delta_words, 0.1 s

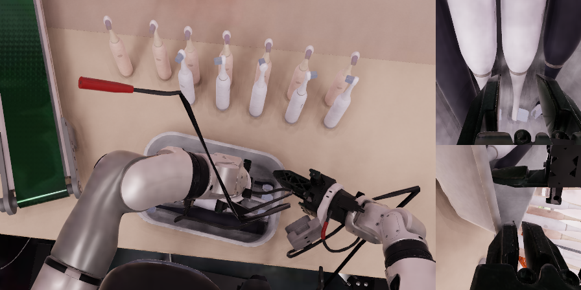R 101 896 204, -78 37 50, -31 -93 19, 6. L 38 949 186, 17 98 2, 25 -7 97, 29. Camera 972, 0 96 28, 100 0 0

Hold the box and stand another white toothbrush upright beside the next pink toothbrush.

R right 1 down 6 near 3 tipnear 1 tipright 1 open 2 L left 23 down 2 away 4 tipaway 1 ccw 1 tipleft 5 open 5
